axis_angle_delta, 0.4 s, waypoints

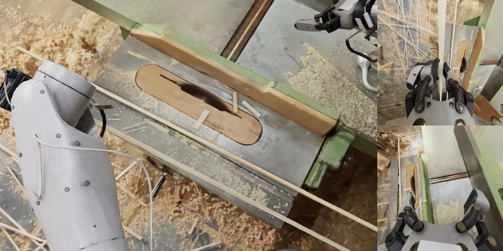R 563 -340 270, 80 24 -55, 26 -96 -3, 121. L 629 200 262, 37 -4 -93, 46 -86 22, 8. Camera 276 172 947, 29 -19 -94, -56 -83 0

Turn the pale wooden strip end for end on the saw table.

left position: -8.0 -8.6 -10.6; rotation: 0.03 1.00 0.05 12.4; gripper: 0.0
